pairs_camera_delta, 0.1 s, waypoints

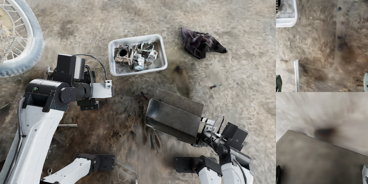R 286 177 635, -26 -23 94, -32 94 14, 97. L -184 -7 526, 5 -4 100, 10 99 3, 97. Camera 726, -5 -30 -95

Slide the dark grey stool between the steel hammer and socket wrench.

R: position x=-28 y=-8 z=-18 rotation rx=+4.4 ry=-6.0 rz=-1.7 grip=+1 | L: position x=+0 y=+0 z=+0 rotation rx=-0.2 ry=+0.3 rz=+0.1 grip=+1
